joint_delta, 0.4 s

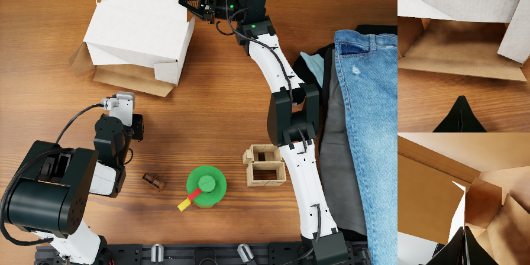R joints 14 169 151 16 -66 67, 621 51 162, 19 98 -2, 36 -9 -93, 2. L joints -11 105 19 62 -4 -1, 383 191 51, 91 -10 -40, -12 -99 -1, 0. Camera 29 35 866, 32 -3 -95, -1 -100 2

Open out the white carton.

R499512518491484503498 L525616545599573530500
